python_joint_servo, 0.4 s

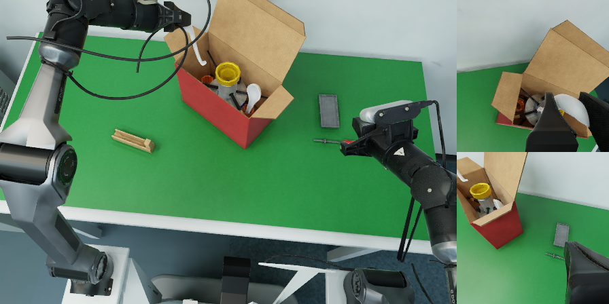R joints 0 56 -44 31 33 -38, 296 -243 252, 77 27 -58, 32 -95 0, 0. L joints -4 107 -111 -41 62 17, 482 133 314, 51 -61 -60, -41 -79 46, 34. Camera -30 1 861, 38 2 -93, 7 -100 0
right.servo_j([-0.003, 0.983, -0.770, 0.544, 0.576, -0.656])
right.gripper.move(0.000)
left.servo_j([-0.069, 1.868, -1.937, -0.709, 1.075, 0.300])
left.gripper.move(0.034)

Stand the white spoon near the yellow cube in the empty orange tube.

right.servo_j([-0.002, 0.979, -0.778, 0.532, 0.586, -0.641])
left.servo_j([-0.109, 1.864, -1.947, -0.661, 1.044, 0.386])
left.gripper.move(0.000)
